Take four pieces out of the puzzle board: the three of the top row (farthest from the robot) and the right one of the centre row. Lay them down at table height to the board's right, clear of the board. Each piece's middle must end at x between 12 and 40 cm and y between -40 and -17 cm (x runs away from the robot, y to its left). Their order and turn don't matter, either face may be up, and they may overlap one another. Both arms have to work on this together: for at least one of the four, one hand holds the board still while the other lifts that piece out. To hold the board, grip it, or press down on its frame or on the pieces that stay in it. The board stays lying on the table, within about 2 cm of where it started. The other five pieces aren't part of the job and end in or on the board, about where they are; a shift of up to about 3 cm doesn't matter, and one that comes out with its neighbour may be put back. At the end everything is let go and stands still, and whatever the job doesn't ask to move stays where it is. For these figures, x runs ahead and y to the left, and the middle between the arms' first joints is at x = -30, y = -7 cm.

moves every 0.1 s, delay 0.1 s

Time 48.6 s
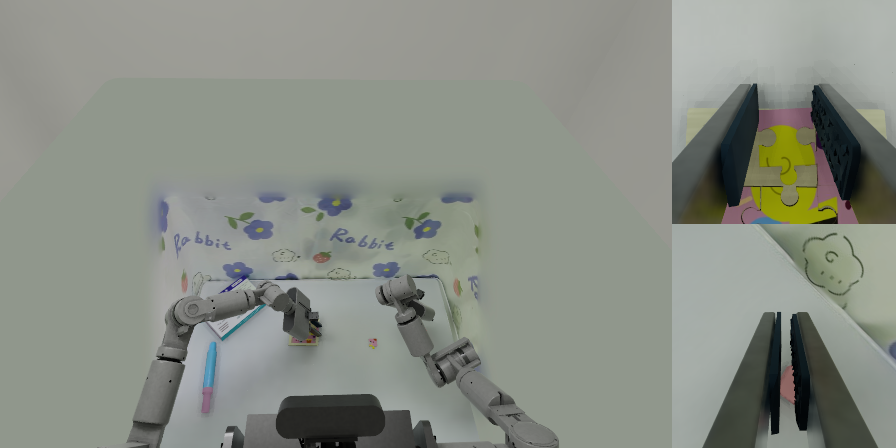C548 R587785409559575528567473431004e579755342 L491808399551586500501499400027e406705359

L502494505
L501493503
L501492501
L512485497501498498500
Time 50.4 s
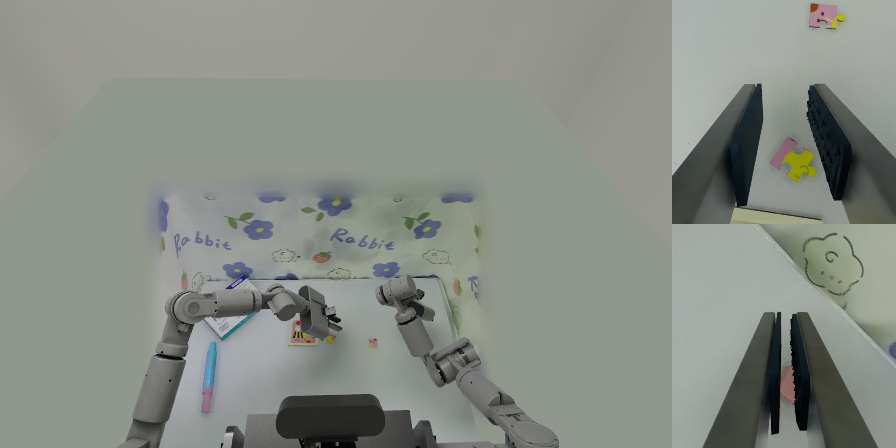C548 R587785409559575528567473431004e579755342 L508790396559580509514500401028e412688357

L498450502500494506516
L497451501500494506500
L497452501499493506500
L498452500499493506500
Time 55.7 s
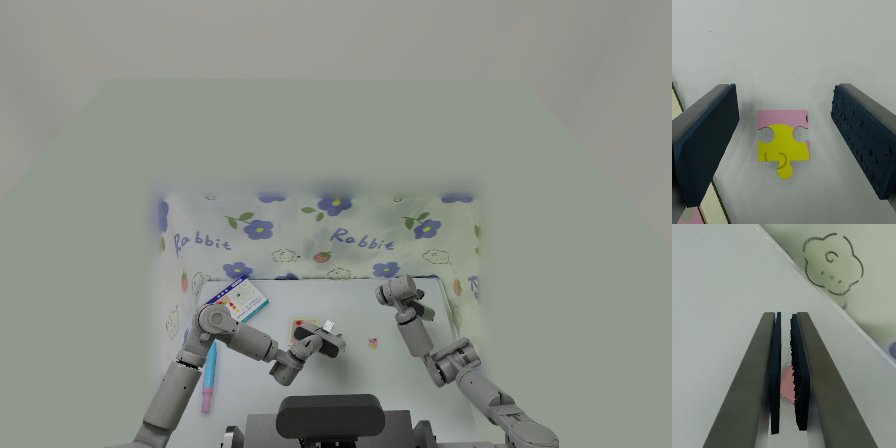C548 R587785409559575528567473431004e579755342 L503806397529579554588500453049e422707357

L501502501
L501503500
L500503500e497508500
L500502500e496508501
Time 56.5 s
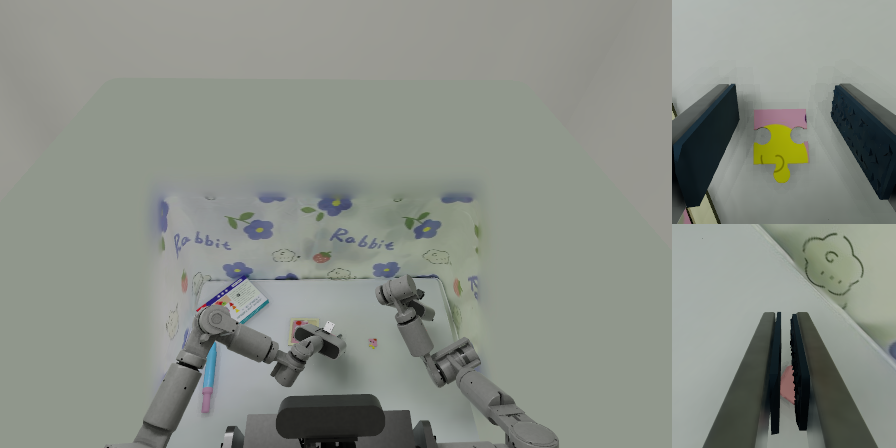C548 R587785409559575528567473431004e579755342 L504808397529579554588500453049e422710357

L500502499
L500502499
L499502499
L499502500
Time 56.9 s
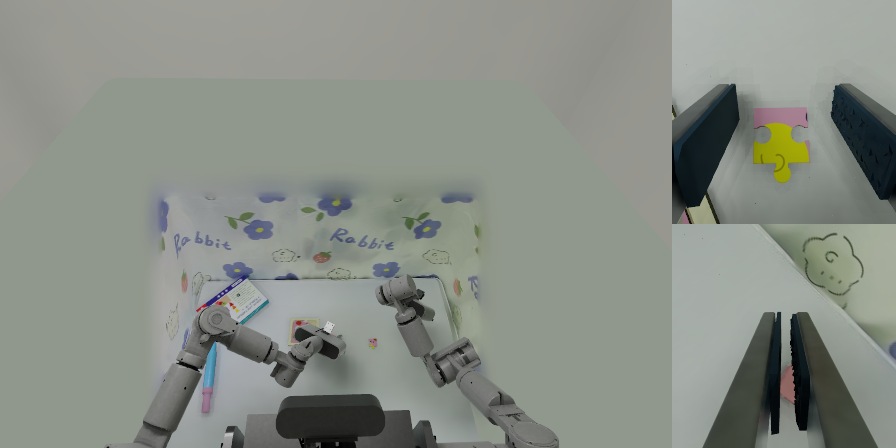C548 R587785409559575528567473431004e579755342 L504808397529579555588500453049e422711357

L500502500
L500502499
L500502499
L499502499
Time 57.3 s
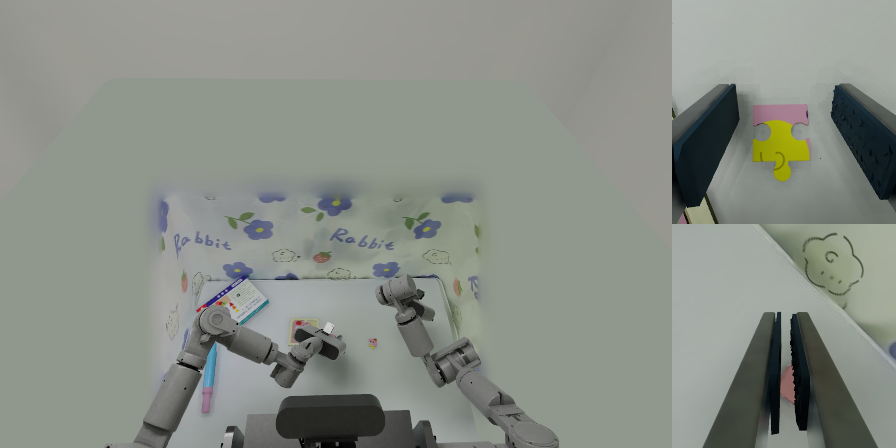C548 R587785409559575528567473431004e579755342 L504809397529578555588500453049e422711357

L500500500
L500500500
hold
L499500499
L499499499
hold
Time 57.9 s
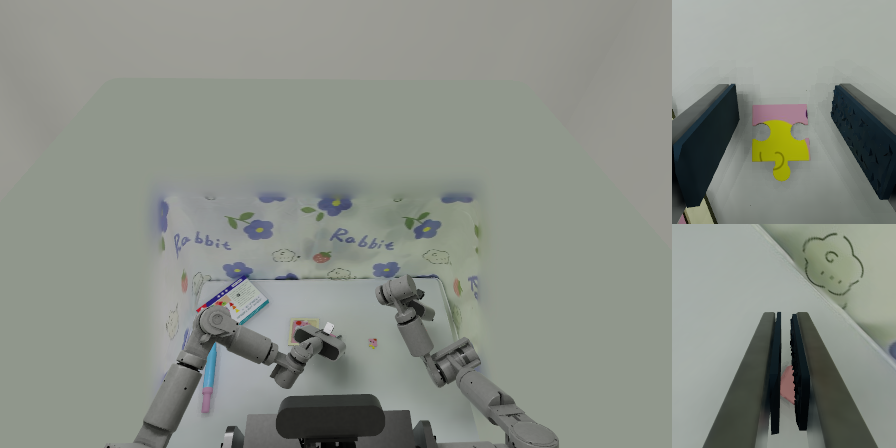C548 R587785409559575528567473431004e579755342 L504809396529578555588500453049e422711357

hold
hold
L500500500500500500494
L500500500500500500494
L500500500500500500494
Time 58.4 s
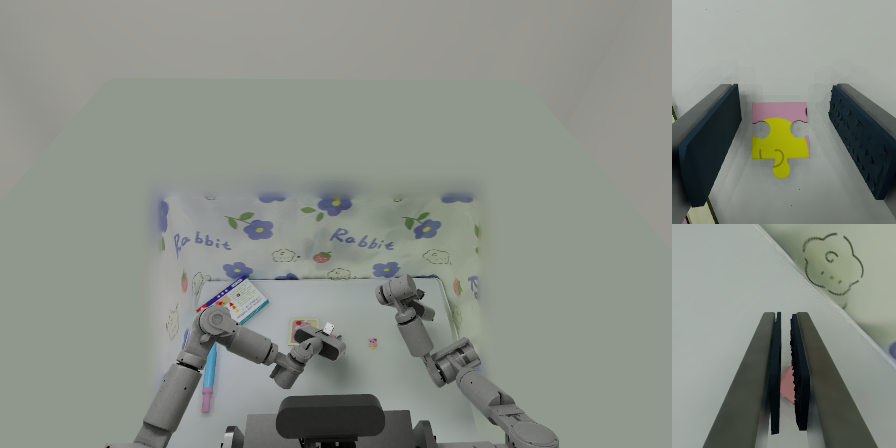C548 R587785409559575528567473431004e579755342 L503809396529578555588500453045e422711357

hold
hold
hold
hold
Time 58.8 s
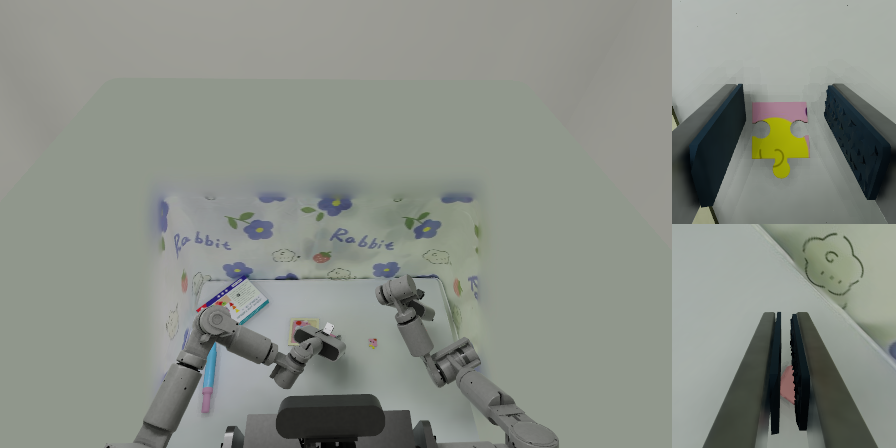C548 R587785409559575528567473431004e579755342 L503809396529578555588500453041e422711357

hold
L500500500500500500494
L500500500500500500494
L500500500500500500489
L500500500500500500489
L500500500500500500489
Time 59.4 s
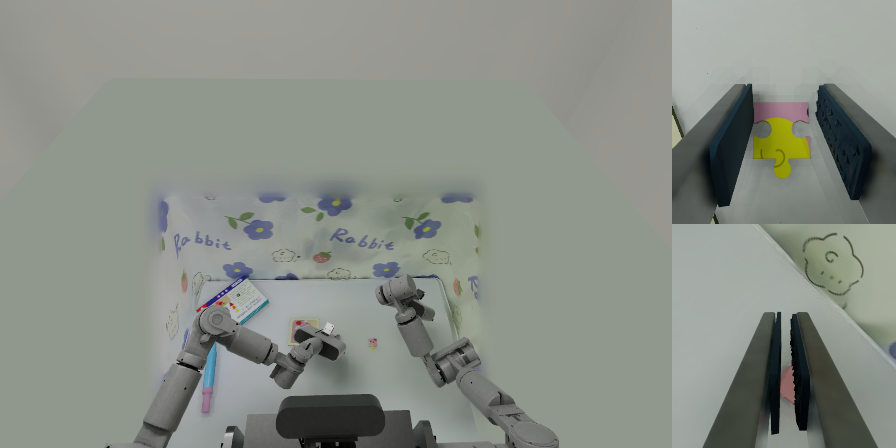C548 R587785409559575528567473431004e579755342 L503809396529578555588500453030e422711357

L500500500500500500489
L500500500500500500490
L500500500500500500494
L500500500500500500494
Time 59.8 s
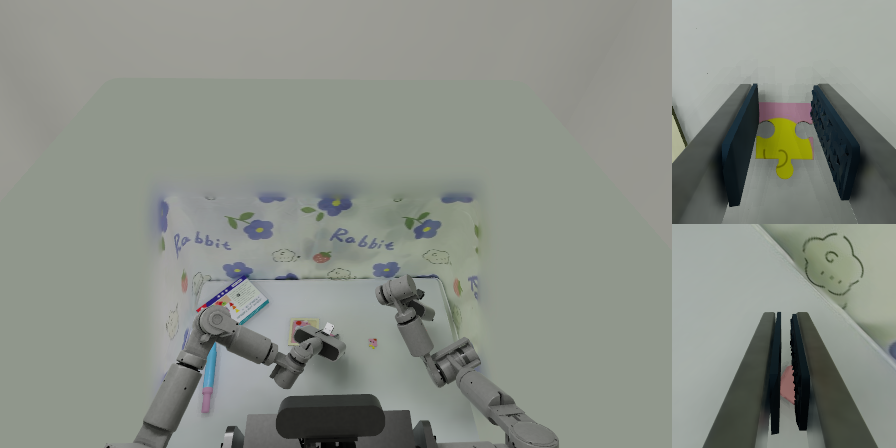C548 R587785409559575528567473431004e579755342 L503809396529578555588500453027e422711357

L501497503500500500494
L502494505500500500504
L501492503
L500491501
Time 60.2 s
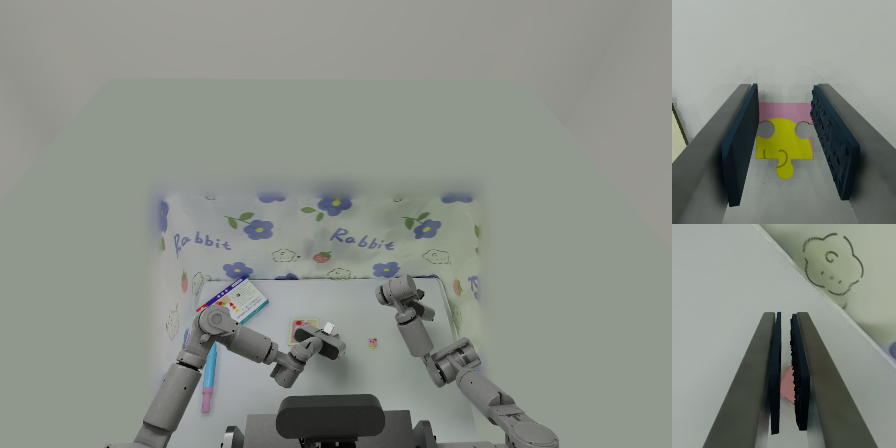C548 R587785409559575528567473431004e579755342 L504808396529579554588500453027e422710357

L508489499498507502500
L516487497496514504500
L519484497495515503500
L520484496494516503500
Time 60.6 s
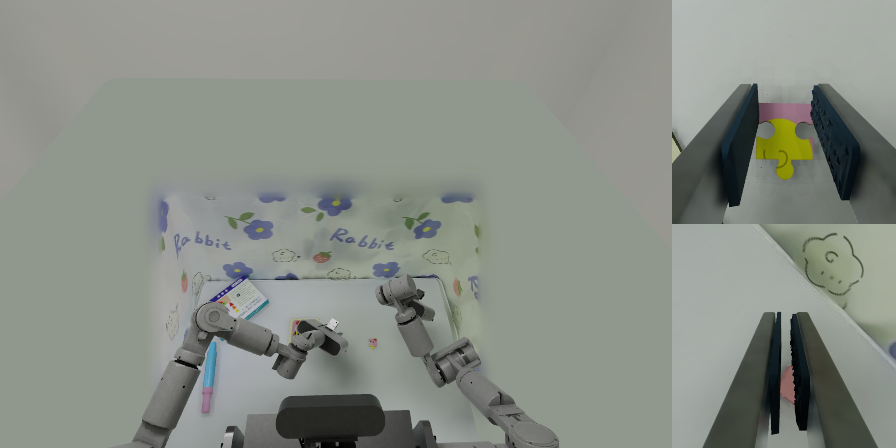C548 R587785409559575528567473431004e579755342 L508803396533582547581501441027e423703357

L520484496494516504500
L520485496494515504500
L511491498497508502500
L503497499
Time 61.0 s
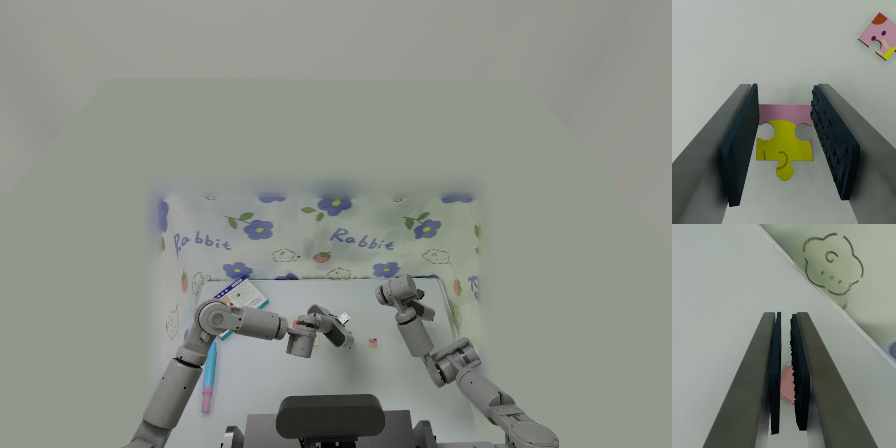C548 R587785409559575528567473431004e579755342 L515797395537587532566500424027e427694355

Le498504501
Le498504501
hold
L501501500e500501500
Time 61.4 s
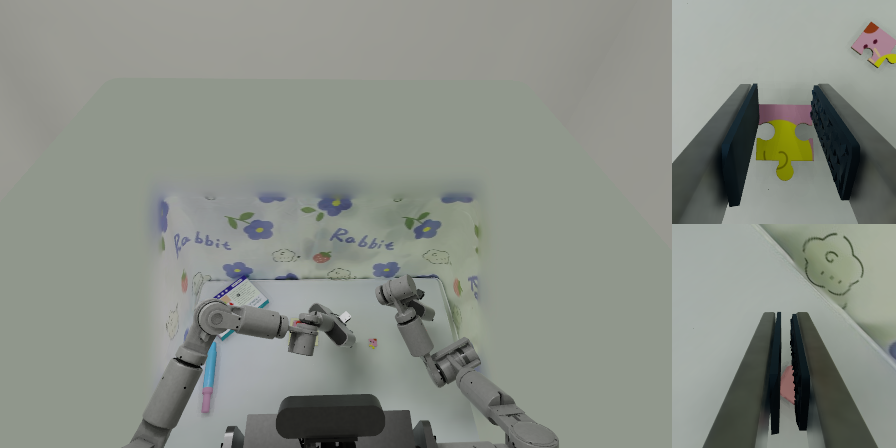C548 R587785409559575528567473431004e579755342 L516796395537587532565500424027e427694355

L504503498499503499500e499505501
L507505496499506499500e497509502
L510508493499509498500e497513502
L513509492499511497500e496516502
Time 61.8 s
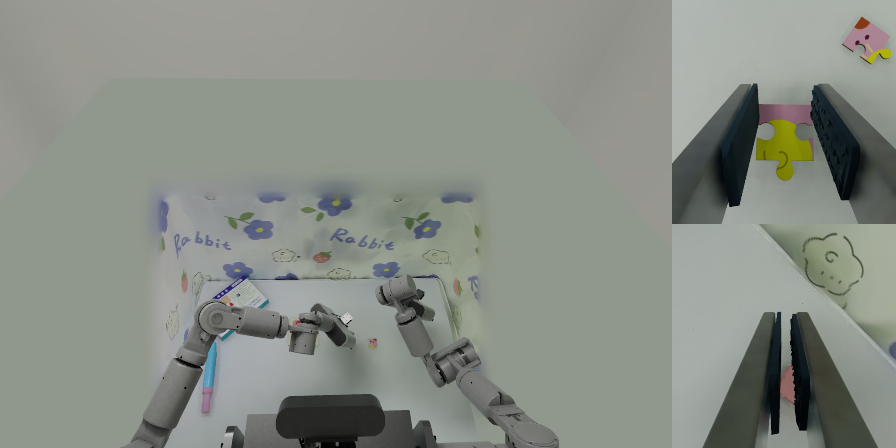C548 R587785409559575528567473431004e579755342 L518798394540587529559499420027e427696355

L515509492499512496500e496519502
L516510493500513495500e496520502
L516509494501513494500e496521501
L515508495501512494500e496522501
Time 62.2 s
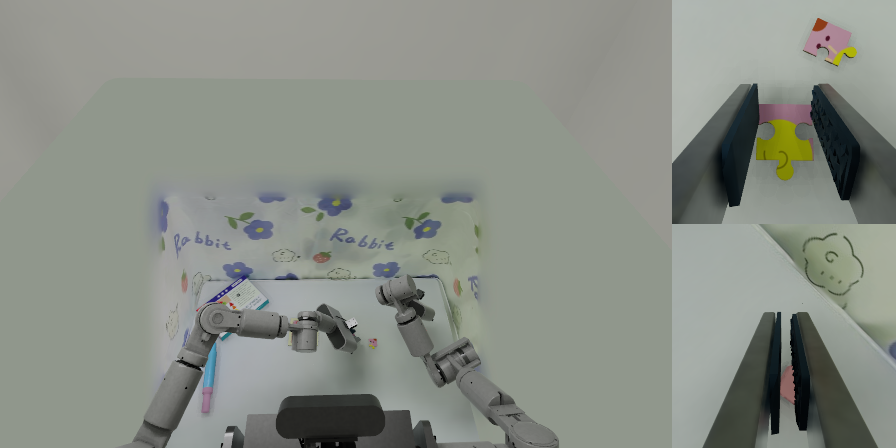C548 R587785409559575528567473431004e579755342 L525801391550584521542497409027e426703356

L513508497502511494500e496521500
L512507498503510494500e497520500
L510506500503508495500e497518499
L508505501503506496500e498515499
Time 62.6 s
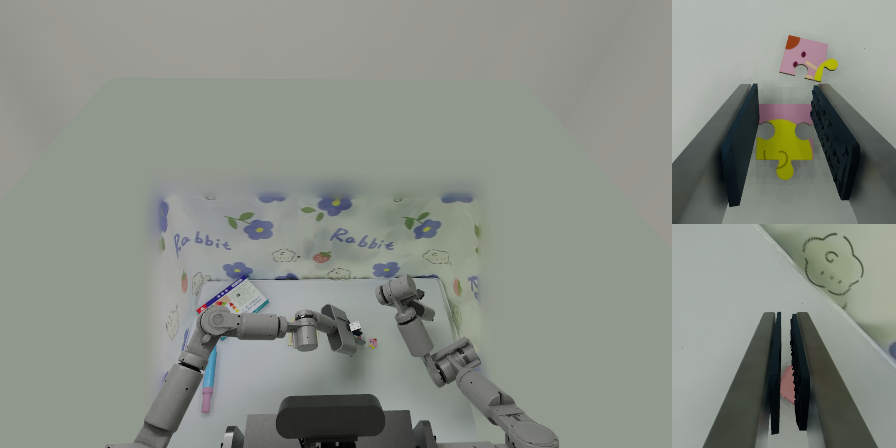C548 R587785409559575528567473431004e579755342 L530804390560579515526499403027e424711356

L506504500502504496500e498512499
L504503500501503498500e498507499
Le500503500
hold
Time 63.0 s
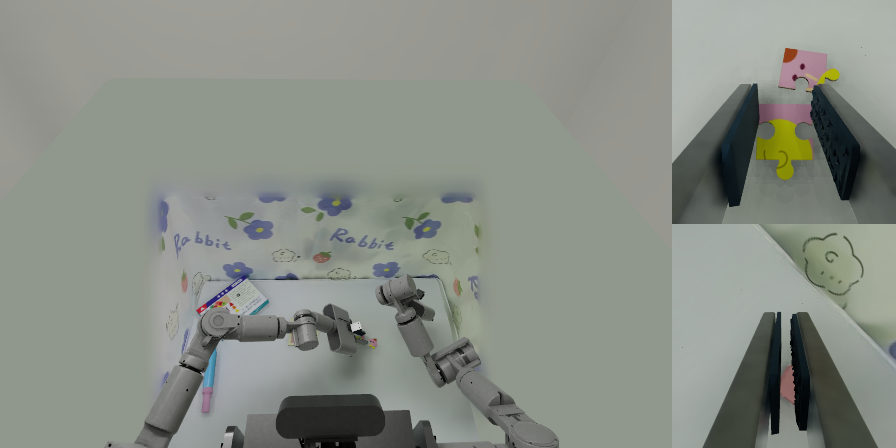C548 R587785409559575528567473431004e579755342 L532805391564576514520501402027e423715356

hold
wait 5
L500502500500500500490
L500505500
L500505500
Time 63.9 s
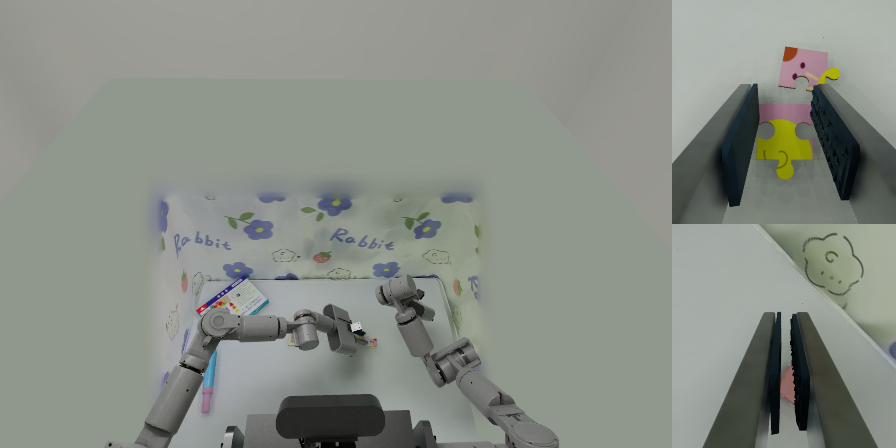C548 R587785409559575528567473431004e579755342 L532806391564576514520501402027e423716356

L500504500
L499502500500500500514e502496500
L500501500500500500512e502494500
L500500500500500500506
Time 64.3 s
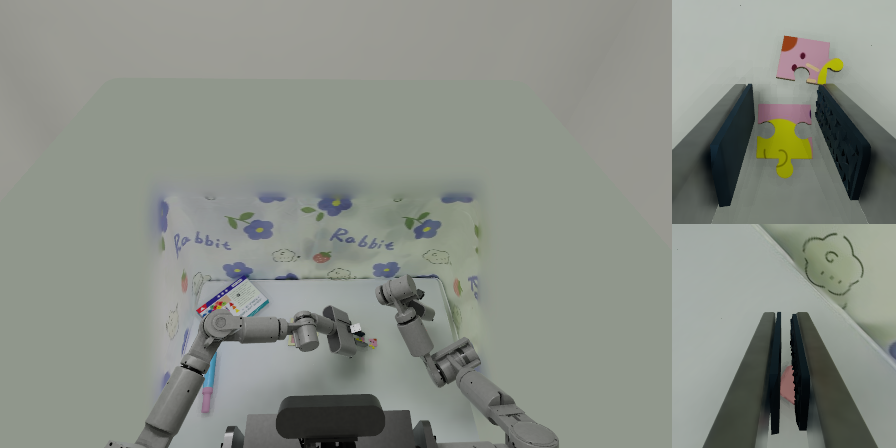C548 R587785409559575528567473431004e579755342 L532808391564576513521500402035e424716355

hold
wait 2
L500496500
L500493500
L494489503500492500500
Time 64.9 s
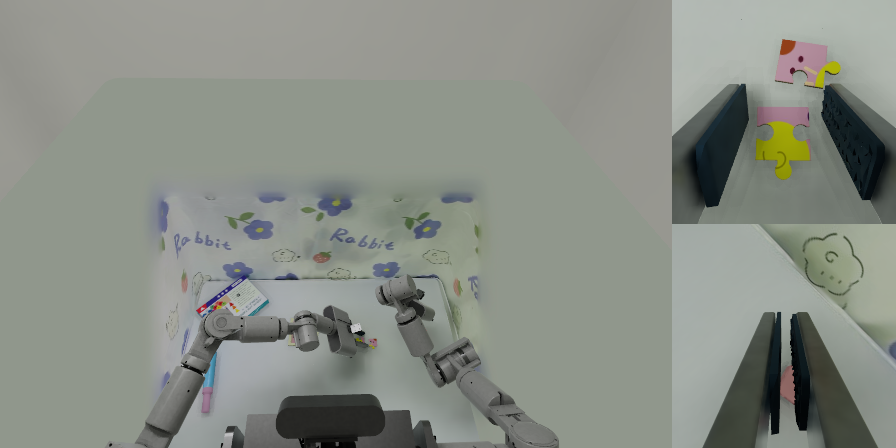C548 R587785409559575528567473431004e579755342 L532807390564576513520500402039e424714356

L487487506500485500500
L483485507502485501500
L483485507502485501500
L483485509502484501500
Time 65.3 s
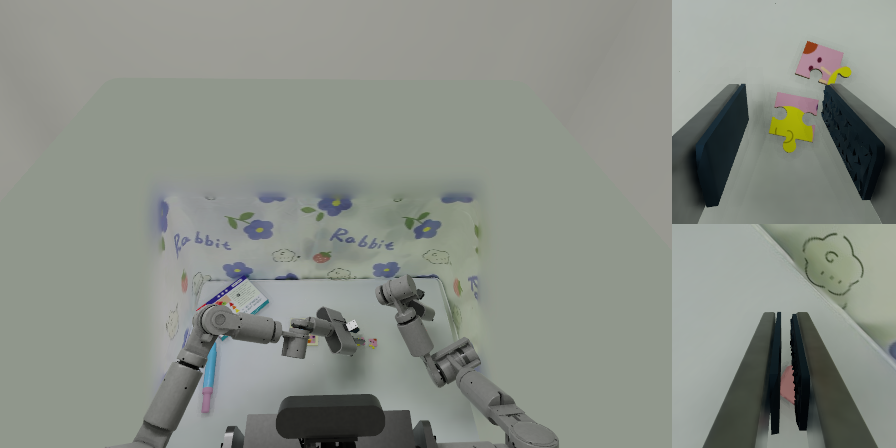C548 R587785409559575528567473431004e579755342 L527802392560576525541499409039e422706357

L484485509501483501500
L484486507500484501500
L484486507500484501500
L484487507500484501500e505482499
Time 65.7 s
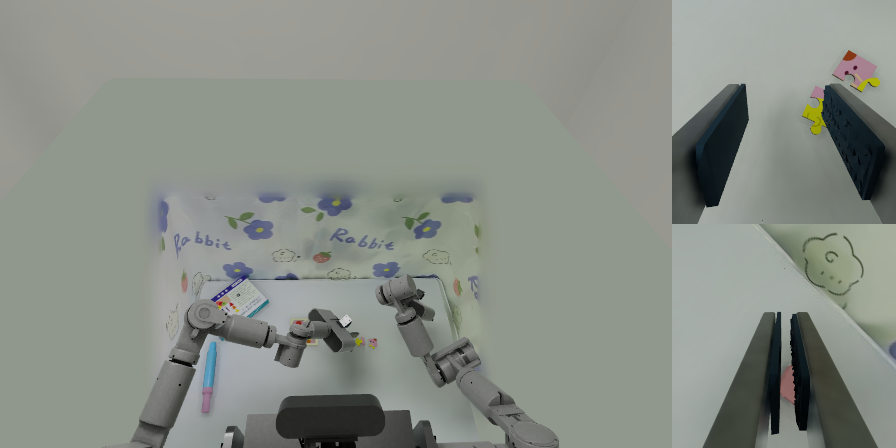C548 R587785409559575528567473431004e579755342 L520796395550577539562500422039e418706358

L484486507500484501500e509477498
L483486507501484501500
L484486506500483501500
L491492504500491501500e508486497
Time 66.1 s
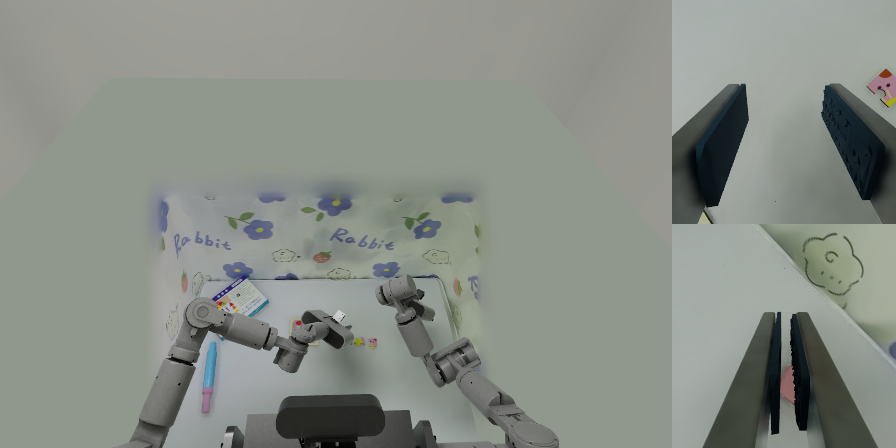C548 R587785409559575528567473431004e579755342 L513790398538577551580500440039e420700357

L498497501e504490498
hold
hold
hold
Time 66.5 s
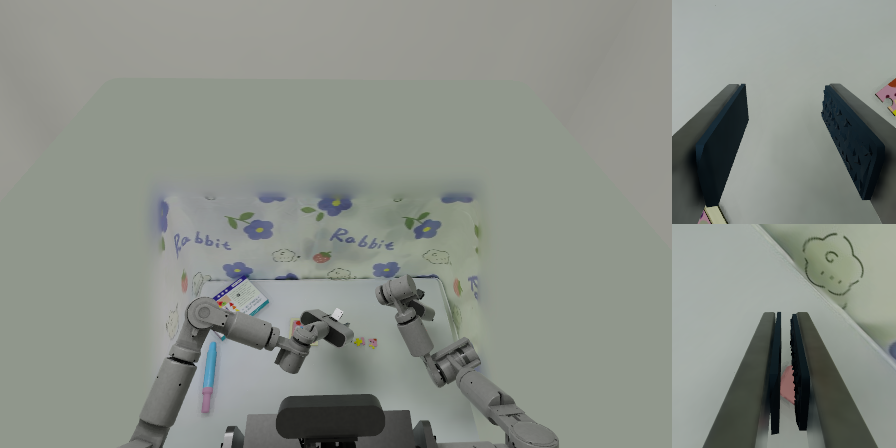C548 R587785409559575528567473431004e579755342 L511789399535577553583500444039e421698357

L494504504500496500500e498506501
L477513515499487500500e494518503
L457523524499477500500e489532503
L440530527499470501500e486542502
L434534521499468502500e486544500
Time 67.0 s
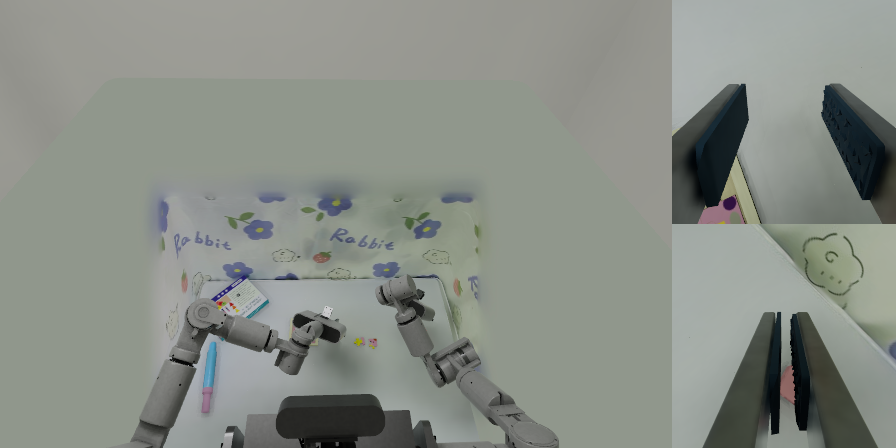C548 R587785409559575528567473431004e579755342 L498795405521578559594500466039e419706358

L439530513500472502500e488538498
L459520505500483502500e491525498
L483508501500494501500e496510499
L497502500
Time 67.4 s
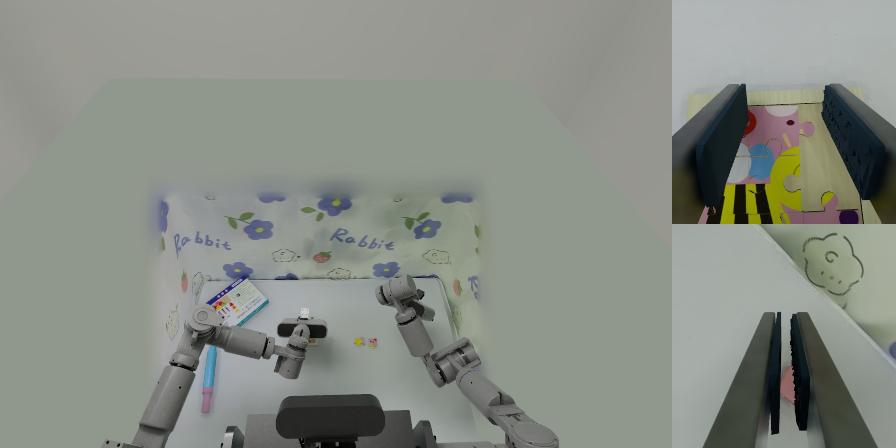C548 R587785409559575528567473431004e579755342 L478806409500579562600502498039e415719357

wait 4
L499501501
L499501502e505484502
L499501502e507479502
L499500502
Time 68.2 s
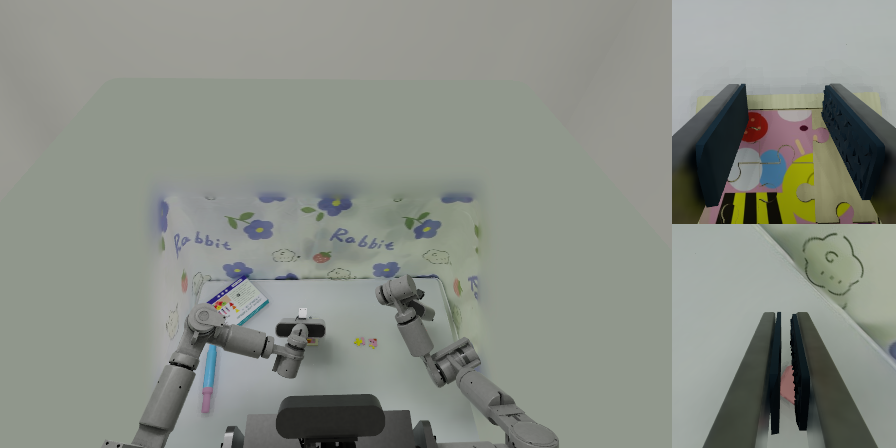C548 R587785409559575528567473431004e579755342 L476806411499578562600502499039e415717357

L498501501
L499502501
L500502501e505490500
L499502500e506488500
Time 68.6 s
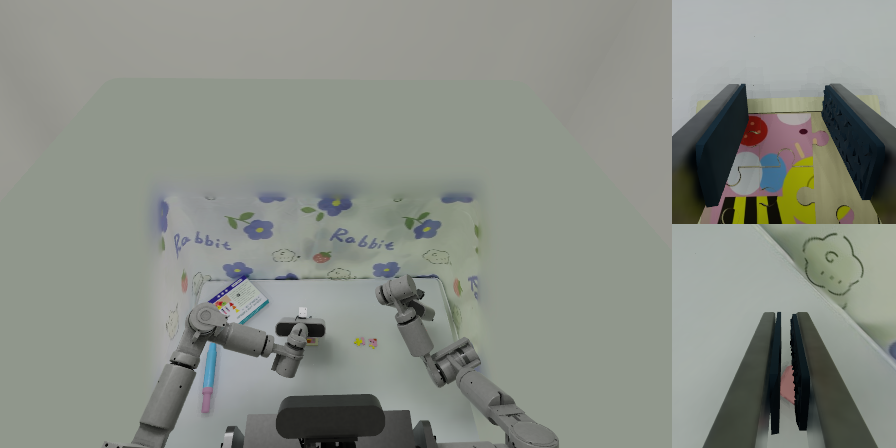C548 R587785409559575528567473431004e579755342 L476807411499578562600502499039e416714358

L499501501
L499502501
hold
L500501500
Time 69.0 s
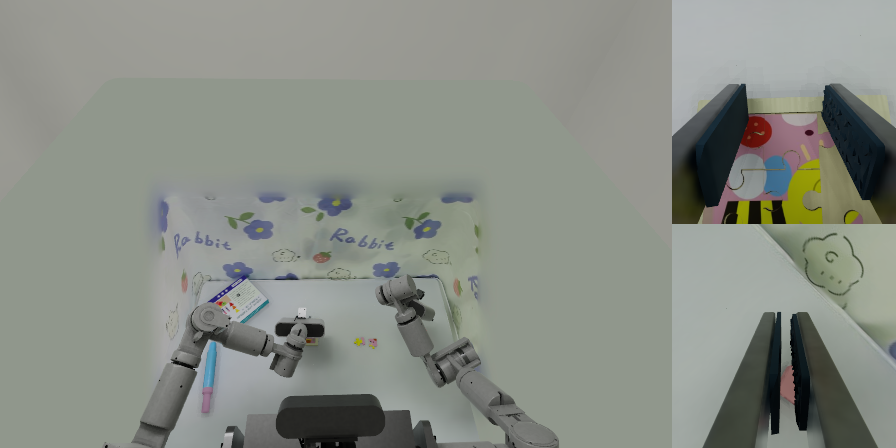C548 R587785409559575528567473431004e579755342 L475807411499578562600502498039e417712358

L500502500
L500502499e503496500
L500502499e504495500
L500502499
L500502499
L500502499
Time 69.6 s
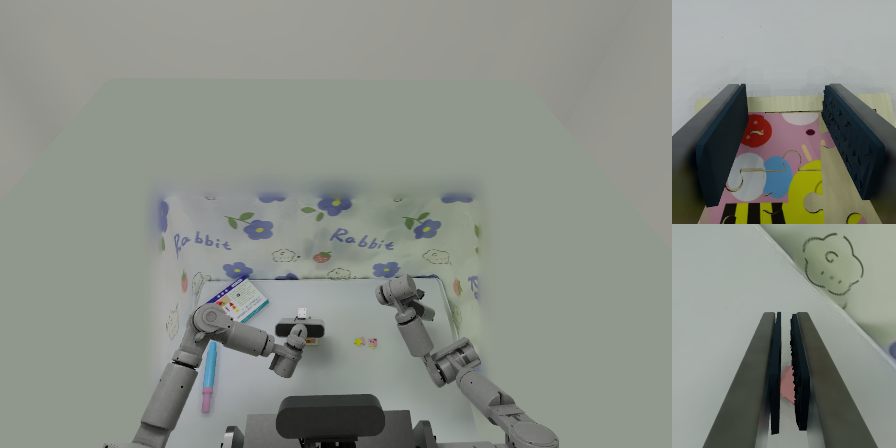C548 R587785409559575528567473431004e579755342 L475808411499578562600502499039e418711357

L500502499
L500502499
L500502499
L500502499
L500502499
L500500500
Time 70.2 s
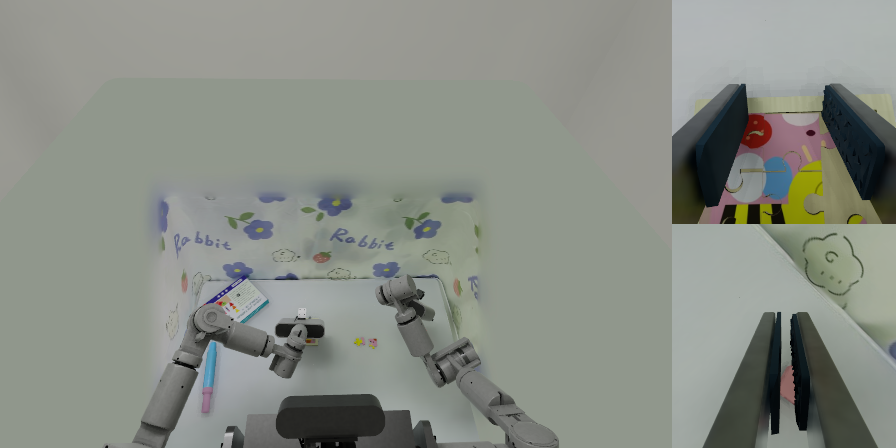C548 R587785409559575528567473431004e579755342 L475808411499578563600502498039e418711357

hold
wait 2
L500501499500500500491
L500501498500500500491
L500502498500500500495
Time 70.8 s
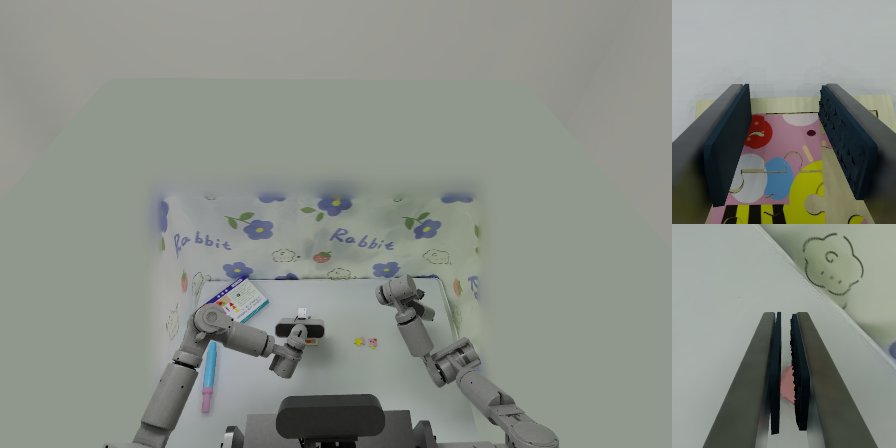C548 R587785409559575528567473431004e579755342 L475808411499578563600502498034e418711357

hold
hold
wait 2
L500501499500500500492
L499501499500500500492
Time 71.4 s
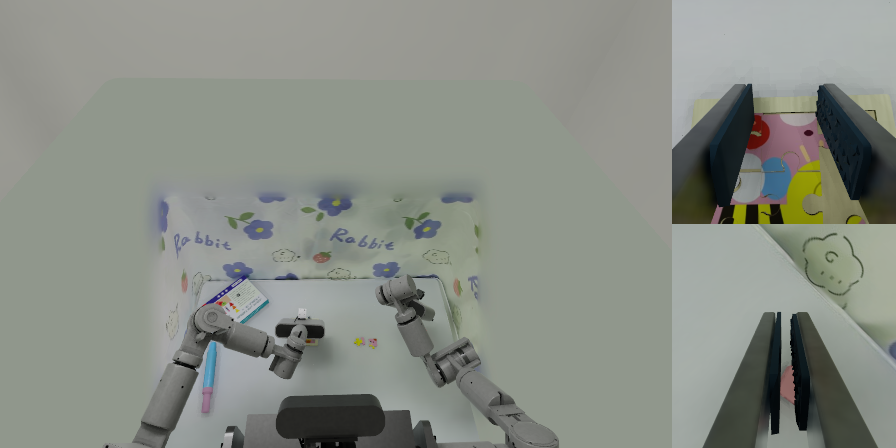C548 R587785409559575528567473431004e579755342 L476808411499577563600502498031e418712357

L499501499500500500494
hold
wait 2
L500498502499500500507
L500495504
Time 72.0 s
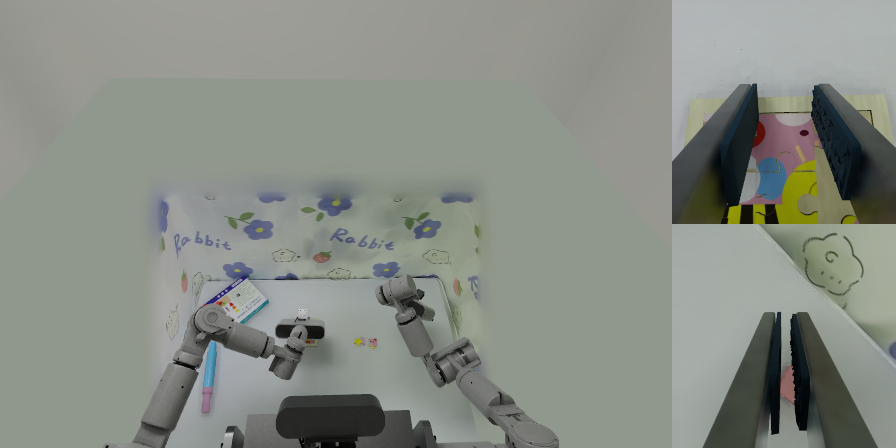C548 R587785409559575528567473431004e579755342 L476808411499577563600502498027e418711357

L500493503
L500492503
L500495505500499499500
L500498507500499498500
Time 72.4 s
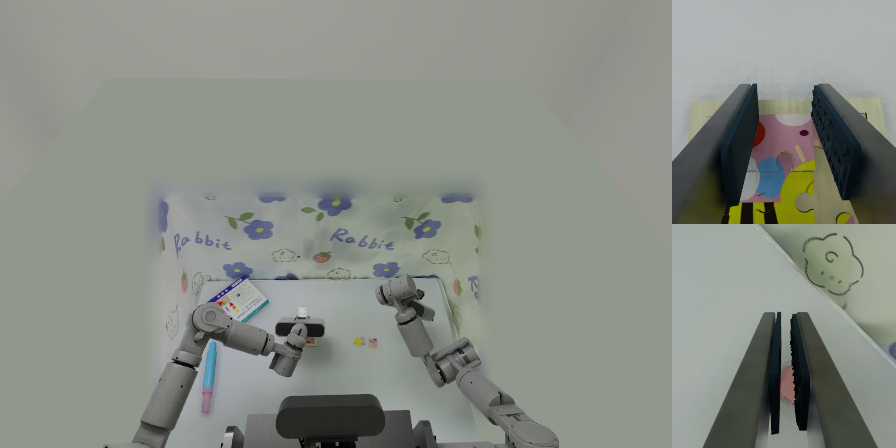C548 R587785409559575528567473431004e579755342 L476807411499579562600502498027e417710358

L500504505
L500508503
L500505501500500500514
L500501500500500500505
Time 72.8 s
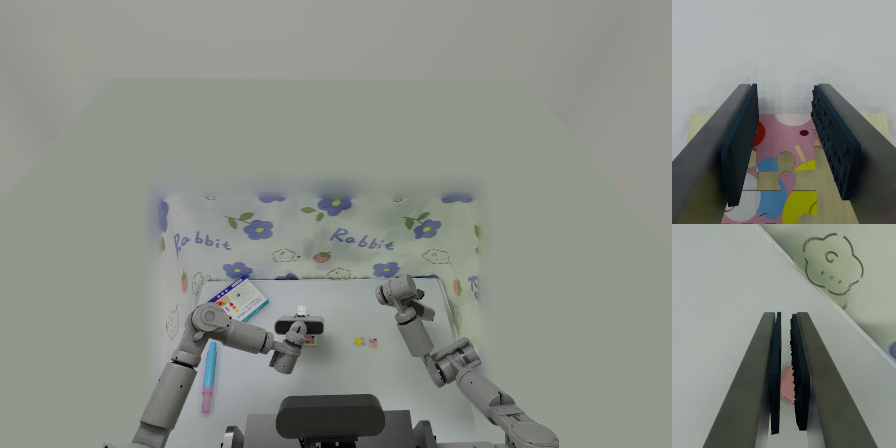C548 R587785409559575528567473431004e579755342 L475808413500578562600500499031e417711358

L500500500
hold
hold
hold
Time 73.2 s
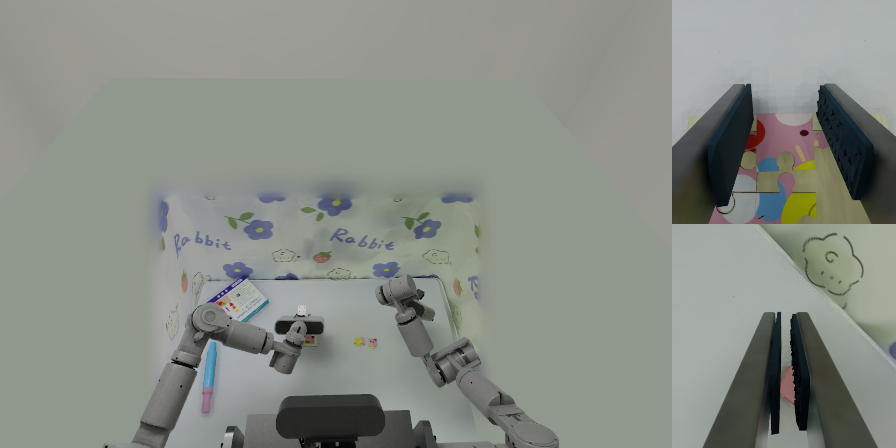C548 R587785409559575528567473431004e579755342 L475808413500578562600500499033e417711358

hold
L499502499
L499504497
L500504497
L500503498
L499502498500500500489
L500501499500500500489
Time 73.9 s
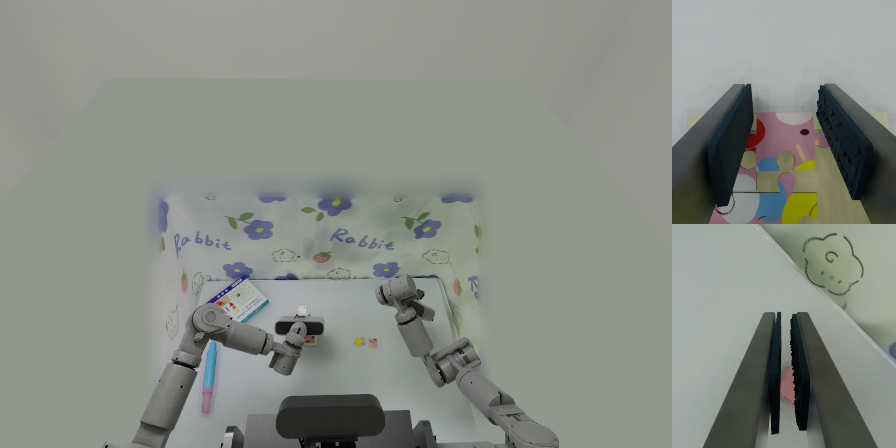C548 R587785409559575528567473431004e579755342 L476808414500577563600500499031e417712358

L500501499499500500493
L499502499499500500495
L499502499500500500495
L500501499500500500495
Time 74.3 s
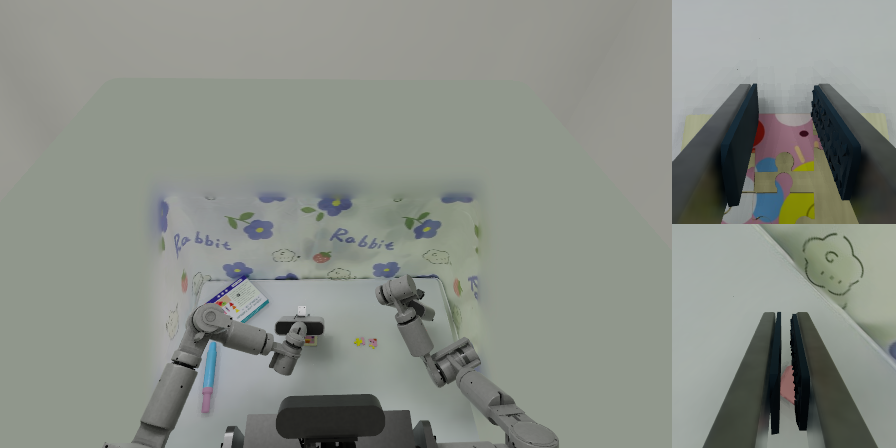C548 R587785409559575528567473431004e579755342 L476808414501577563600500499027e417712358

L500498502499500500505
L500494504
L500493503
L500492501
